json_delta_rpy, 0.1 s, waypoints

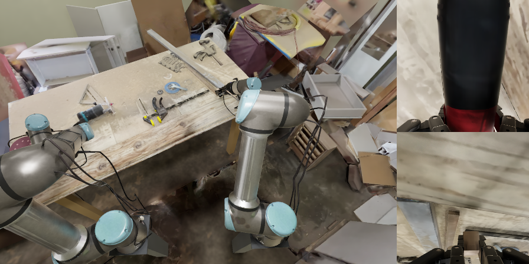R 786 -157 71, 54 51 -67, -68 73 1, 22. L 374 745 92, 1 42 -91, -100 4 1, 62. Camera -143 -10 1034, 55 -1 -84, -4 -100 -2

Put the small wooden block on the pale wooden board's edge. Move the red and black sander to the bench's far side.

{"right": {"position": {"x": -83.7, "y": -86.6, "z": 0.0}, "rotation": {"roll": 0.1, "pitch": -0.3, "yaw": -9.2}, "grip": 0.00}, "left": {"position": {"x": -15.8, "y": 100.8, "z": -10.0}, "rotation": {"roll": 0.5, "pitch": -0.5, "yaw": 22.5}, "grip": 0.25}}
